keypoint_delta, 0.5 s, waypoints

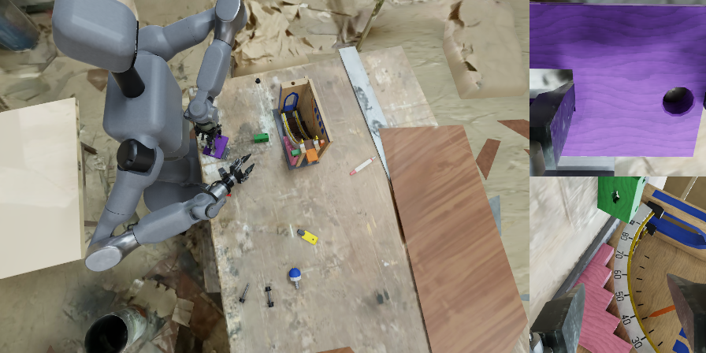R -54 994 347, 60 30 74, -25 -81 53, 55. L -229 1078 473, 1 100 0, 30 0 95, 74. Camera 1088, 1 96 26, 100 -1 0

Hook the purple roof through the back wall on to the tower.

R495505501501501499499492502 L570386507482505400538477476
